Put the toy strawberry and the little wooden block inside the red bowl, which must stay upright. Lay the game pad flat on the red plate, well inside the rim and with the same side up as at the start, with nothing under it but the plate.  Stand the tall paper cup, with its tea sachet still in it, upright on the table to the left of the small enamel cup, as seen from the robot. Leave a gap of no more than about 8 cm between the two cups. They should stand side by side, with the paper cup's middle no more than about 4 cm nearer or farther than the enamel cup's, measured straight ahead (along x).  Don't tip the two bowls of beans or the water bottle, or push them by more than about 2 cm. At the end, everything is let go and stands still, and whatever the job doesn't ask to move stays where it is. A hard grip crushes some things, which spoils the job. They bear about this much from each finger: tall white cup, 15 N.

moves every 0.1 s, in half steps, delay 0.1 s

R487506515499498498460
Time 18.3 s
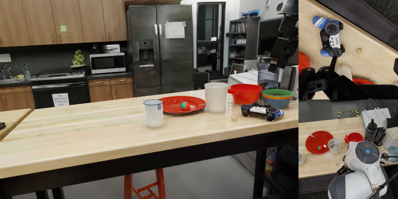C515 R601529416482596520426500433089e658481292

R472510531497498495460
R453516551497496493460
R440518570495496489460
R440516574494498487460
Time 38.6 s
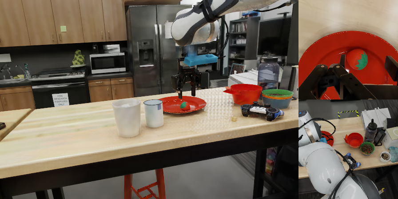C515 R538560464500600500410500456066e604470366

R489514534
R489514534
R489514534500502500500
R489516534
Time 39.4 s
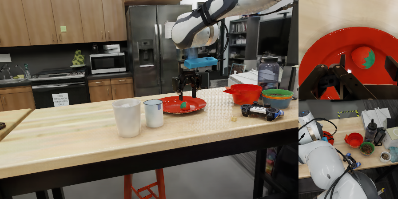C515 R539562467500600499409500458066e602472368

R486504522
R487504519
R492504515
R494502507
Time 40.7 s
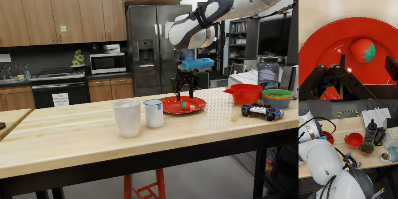C515 R537563471500600500409500458066e600474371

R503496497
R503496497
hold
hold
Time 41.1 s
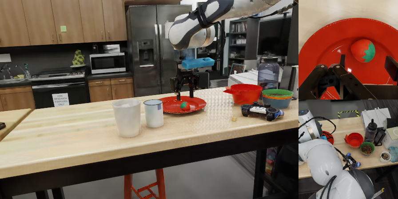C515 R537563470500600499409500458066e601473371

hold
R501504497
R501504497
R501510497500506500500
R499518498500512500500
R497528499500516500500
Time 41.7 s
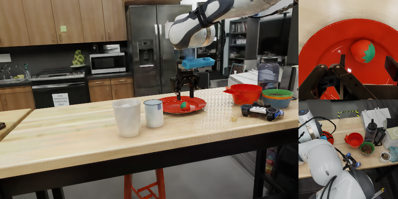C515 R537563470500600499409500458066e601473371

R496534500501520502500
R493544503503516501500
R491552509503514503500
R489550510503510503500
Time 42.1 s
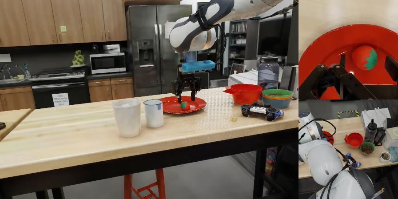C515 R538567469501600498407500463066e601473371

R488544512503508503500
R486532513505508502500
R486520513505508502500
R486512513505506502500
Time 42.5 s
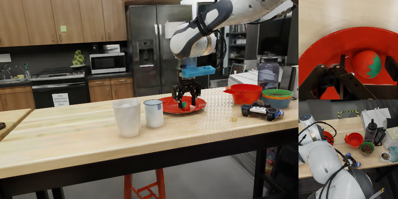C515 R538572468501600498407500464066e600474372

R486510513505506502500
R486510513503506503460
R486510513503506503460
R489510510503506503460
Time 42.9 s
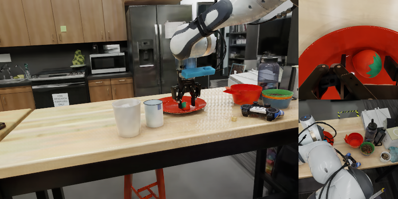C515 R538572469500600498407500465060e600474372

R490508507503504501460
R495504503500502500460
R496504502500500500460
R499504503500500500460
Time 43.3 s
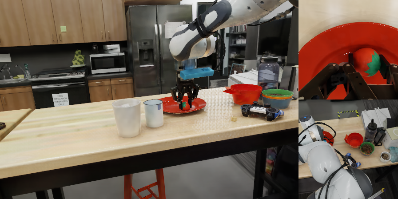C515 R537573470500600500406499466043e599474372

R499504503500500500460
R499504503
R499504503
R499504503
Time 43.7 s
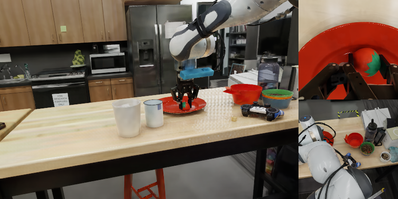C515 R537573470500600500406499467043e599474372

R499504503
R503492503
R506480504
R512460508
R519440509
R523426507
R529416500
R525428493
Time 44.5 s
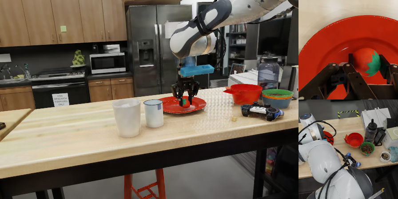C515 R537569472499600501405499468043e600474372

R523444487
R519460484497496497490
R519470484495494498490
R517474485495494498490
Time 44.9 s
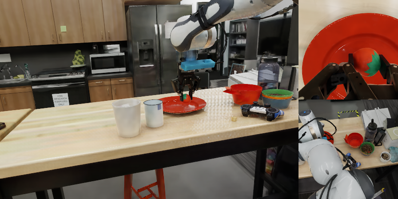C515 R538564473499600501405499468043e601473371

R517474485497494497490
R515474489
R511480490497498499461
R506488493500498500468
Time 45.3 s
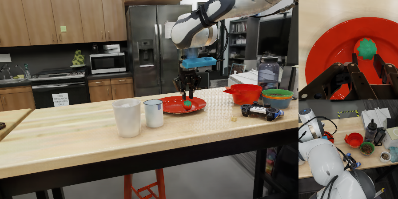C515 R540562472500600500406499467029e601473370

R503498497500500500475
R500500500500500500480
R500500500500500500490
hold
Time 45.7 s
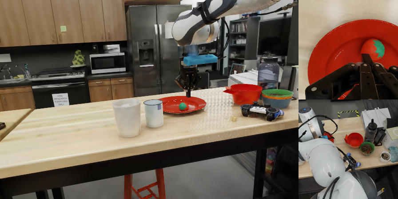C515 R540560471499600499406499466001e602472370

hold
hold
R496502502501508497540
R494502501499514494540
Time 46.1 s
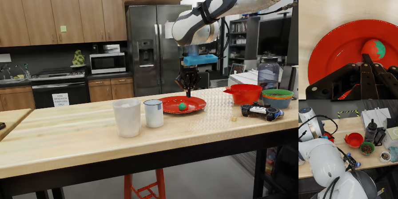C515 R540560471499600499406499466001e602472370

R488506499499524489540
R483508501500532485540
R476512505501536482538
R473516508501538482530
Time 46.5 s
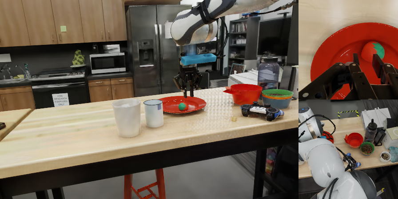C515 R540559469503600498403502475033e601473370

R472518511502538481521
R474518514504538480513
R476518515504540480500
R476516515506540480500
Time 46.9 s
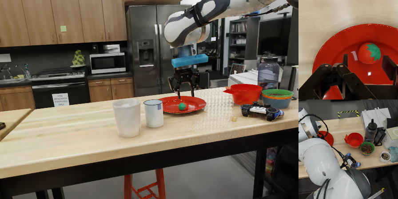C515 R537561468510599496401509491059e598475372

R476518515506538480500
R476518515506536480500
R479520516507532481500
R482522517508528483500
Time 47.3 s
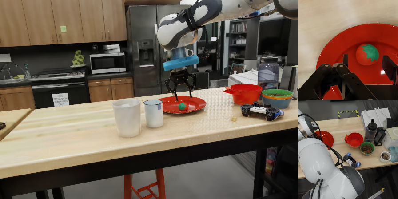C515 R535562468517598494402517508059e594478374

R488532517508522488500
R493538514507516490500
R495532513506512493500
R498532514506508493500
